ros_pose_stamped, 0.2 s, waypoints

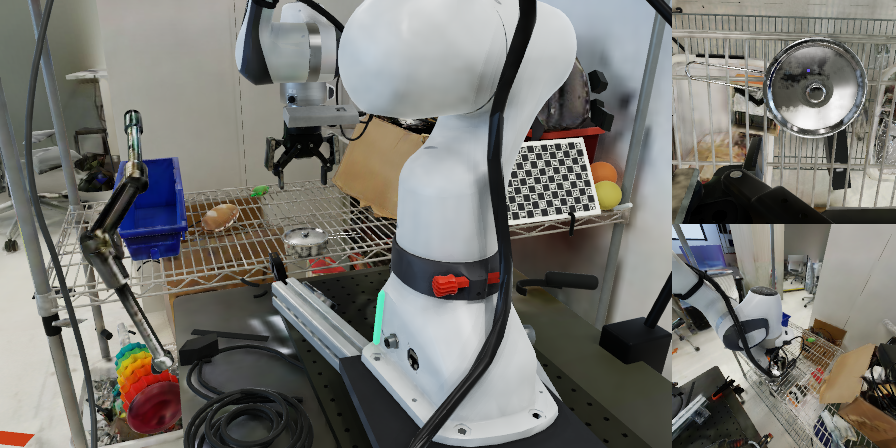R 526 57 142, 1 3 -100, -11 99 2, 89. Camera -478 254 467, 90 -24 -37, -26 -97 -1
pose: {position: {x: 0.5262, y: 0.0566, z: 0.1418}, orientation: {x: -0.056, y: 0.998, z: 0.013, w: 0.008}}
gripper: {position: 0.0885}

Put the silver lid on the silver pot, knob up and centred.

pose: {position: {x: 0.5231, y: 0.0549, z: 0.1410}, orientation: {x: -0.052, y: 0.999, z: 0.001, w: 0.000}}
gripper: {position: 0.0886}
